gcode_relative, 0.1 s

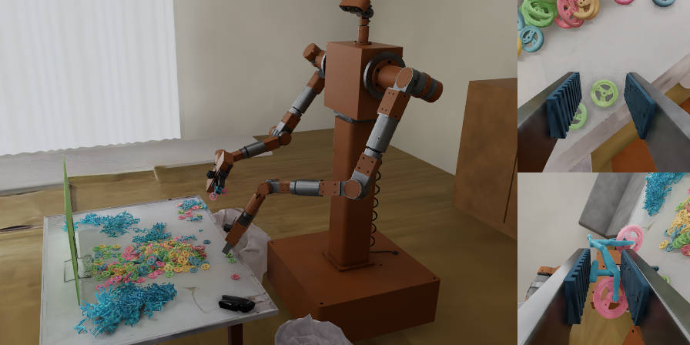R 571 -18 228, 28 95 -16, 40 -27 -87, 23. L 577 105 37, 38 -30 -88, -60 -80 1, 37. Camera 1023 1679 930, -32 -88 -34, -94 34 0

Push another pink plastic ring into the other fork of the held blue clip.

T1 G91 G1 X0.0 Y0.0 Z0.0 A0.0 B0.0 C0.0 S0.0
T2 G91 G1 X0.0 Y0.0 Z0.0 A-0.1 B0.1 C0.0 S37.1
